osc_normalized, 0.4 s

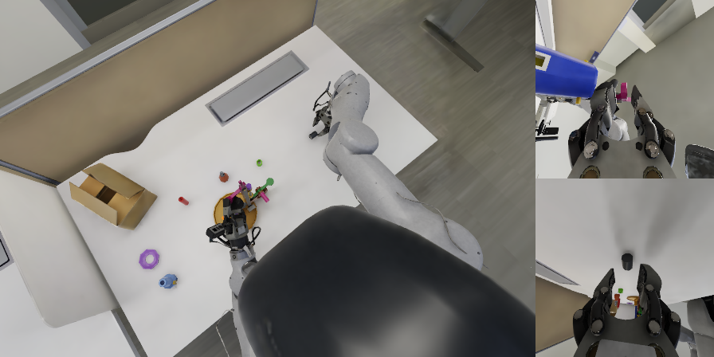R 469 -460 48, 11 26 -96, -99 1 -11, 40. L 396 7 226, 87 -38 31, 1 64 77, 20. Camera 189 17 1007, 24 -18 -95, -61 -79 0

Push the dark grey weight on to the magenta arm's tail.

[0.008, 0.025, -0.108, 0.000, 0.000, 0.000, 0.32, 0.000, 0.001, -0.006, 0.000, 0.000, 0.000, 0.66]
